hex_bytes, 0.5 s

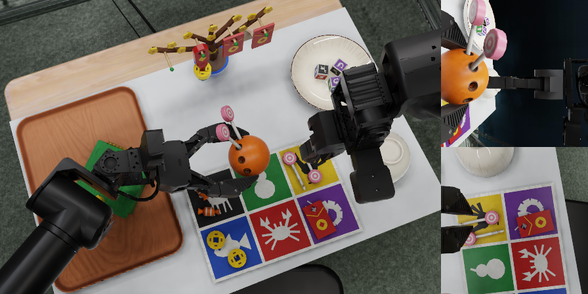R 183 786 202, 0 100 0, -98 0 -18, 16. L 55 760 191, 96 22 19, 20 -1 -98, 76. Camera 877, 0 96 26, 100 0 0

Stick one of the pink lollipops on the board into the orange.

7FF8138E07FF7F7633D988067F68117E87FF81CADF
